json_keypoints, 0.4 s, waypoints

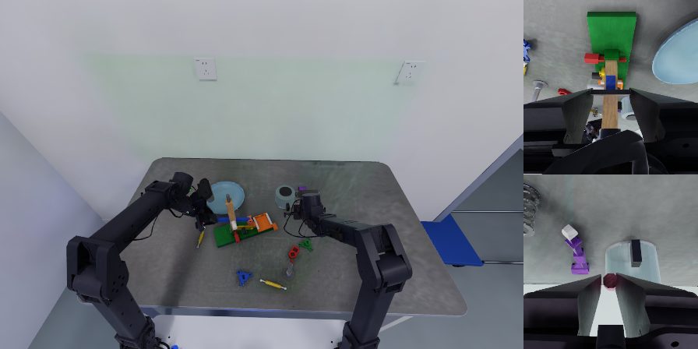R 479 -193 81, 74 12 -67, -15 99 2, 13. L 373 155 162, 19 -52 -84, 93 36 -1, 40. Camera -75 -39 849, 70 1 -71, 2 -100 0
{"right": {"points": [390.6, -207.9, 161.4, 481.3, -209.8, 81.2, 476.4, -176.7, 81.8]}, "left": {"points": [350.4, 217.0, 261.8, 401.3, 165.9, 161.3, 345.6, 144.4, 161.8]}}

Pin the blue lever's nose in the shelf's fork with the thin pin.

{"right": {"points": [295.5, -93.4, 162.1, 388.5, -73.2, 88.4, 382.5, -54.1, 88.7]}, "left": {"points": [350.5, 217.0, 261.5, 382.8, 158.7, 161.3, 364.2, 151.5, 161.5]}}
